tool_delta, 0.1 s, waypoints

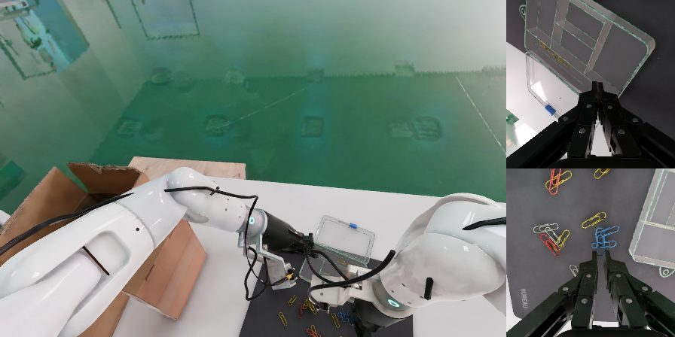R 144 663 117, -4 100 4, 27 -2 96, 7. L 80 677 270, 58 81 4, -82 58 7, 0. Camera 713, -9 76 65, 99 12 0

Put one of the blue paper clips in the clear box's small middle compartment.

R535593508492516523493 L500502501499500500500
